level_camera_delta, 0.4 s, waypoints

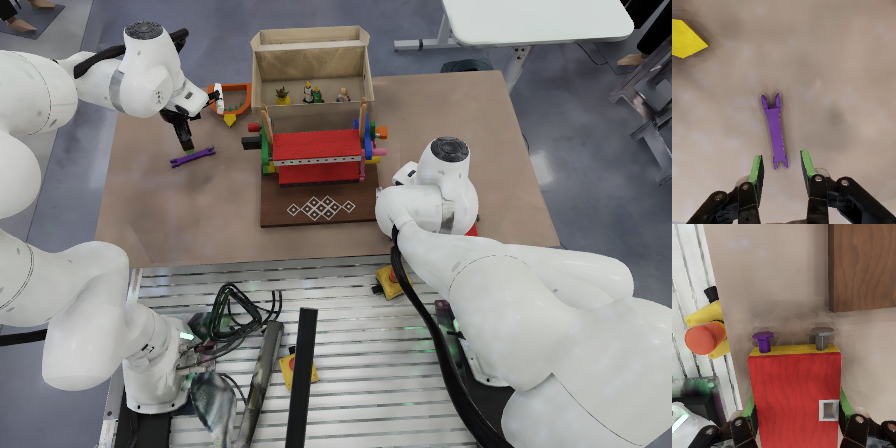R 197 934 428, 0 100 -1, -5 1 100, 73. L -404 866 653, -11 99 -4, 38 0 -92, 40. Camera 939, -1 90 43, 100 1 0

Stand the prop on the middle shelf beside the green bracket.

R500500500500500500459 L495501503497499505499
